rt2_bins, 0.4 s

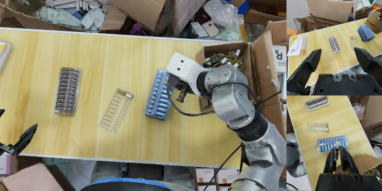R 286 -75 145, 21 54 -82, 92 -39 -3, 8. L 166 281 207, 75 -32 -58, -37 -93 4, 81. Camera 113 -3 753, 22 1 -98, 4 -100 0

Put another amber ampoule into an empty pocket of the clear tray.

0 119 200 87 120 132 136 247 128 128 128 128 128 128 0
